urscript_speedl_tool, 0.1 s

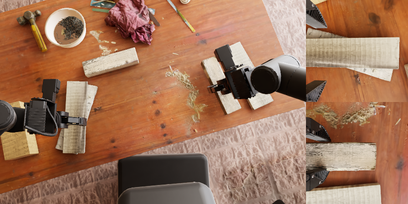R 227 908 225, -7 98 19, 93 -1 38, 60. L -351 867 71, 0 100 0, 100 0 1, 108. Camera 945, -4 98 17, 100 4 0

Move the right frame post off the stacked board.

speedl(in_tool([-0.004, -0.003, 0.027, 0.01, -0.01, -0.04]), a=5) # right
rq_move(210) # right
speedl(in_tool([0.000, 0.000, 0.000, 0.00, 0.00, 0.00]), a=5) # left
rq_move(0) # left
